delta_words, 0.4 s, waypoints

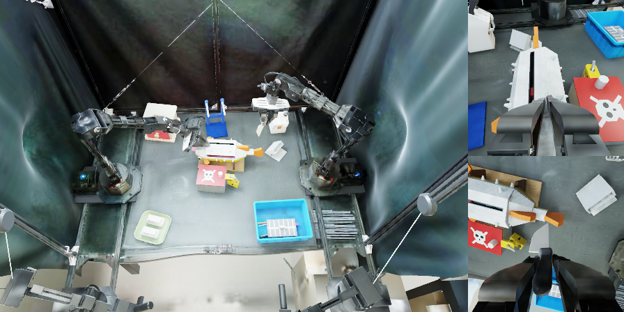R 141 1066 828, -18 97 -14, 97 20 13, 13. L -102 1194 802, 84 54 -10, -12 0 -99, 0. Camera 1340, 1 85 53, 100 -1 0

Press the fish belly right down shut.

R left 30 up 6 near 13 tipnear 7 cw 13 tipleft 6 close 13 L left 1 down 2 near 5 cw 1
